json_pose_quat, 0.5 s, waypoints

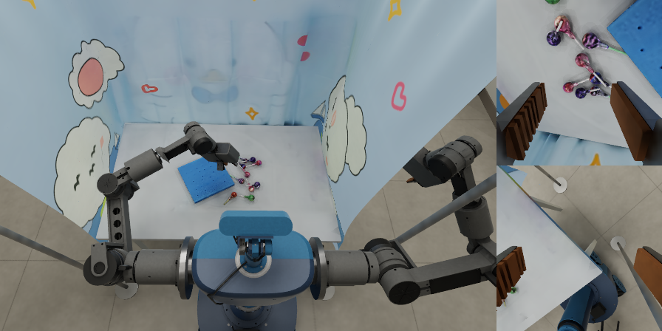R 300 -494 382, 30 1 -95, -67 -71 -22, 68. L 448 78 179, 11 -39 -91, 26 90 -36, 40. Camera -174 26 1229, 50 -2 -86, 0 -100 2
{"right": {"position": [0.300, -0.494, 0.382], "rotation": [0.063, -0.913, 0.378, -0.140], "gripper": 0.068}, "left": {"position": [0.448, 0.078, 0.179], "rotation": [0.078, 0.120, 0.971, -0.194], "gripper": 0.040}}

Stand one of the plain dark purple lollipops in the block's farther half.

{"left": {"position": [0.427, -0.011, 0.067], "rotation": [0.179, 0.327, 0.925, -0.079], "gripper": 0.041}}
